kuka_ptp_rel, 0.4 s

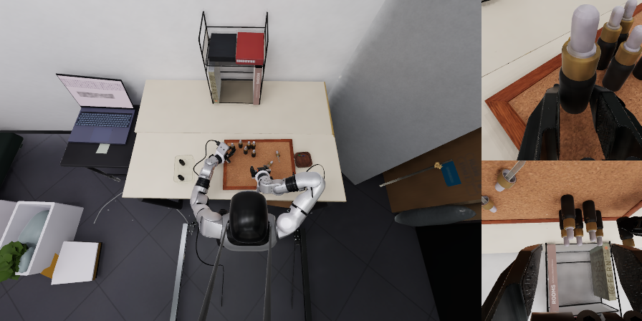R joints -101 -57 103 -47 -51 22 68, 285 -48 135, 70 13 -70, -12 99 7, 56. L joints -41 33 -21 21 -31 23 -29, 414 84 63, 68 -63 -38, -67 -74 3, 22. Camera -28 23 1045, 36 2 -93, 1 -100 -1

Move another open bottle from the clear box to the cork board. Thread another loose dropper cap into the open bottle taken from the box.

R: PTP_REL {A1 0.02, A2 -0.82, A3 -3.39, A4 5.21, A5 9.39, A6 -3.44, A7 -1.53}
R: GRIP(57.4)
L: PTP_REL {A1 -3.56, A2 -5.37, A3 -1.58, A4 13.67, A5 2.88, A6 -8.23, A7 -1.26}
L: GRIP(0.0)
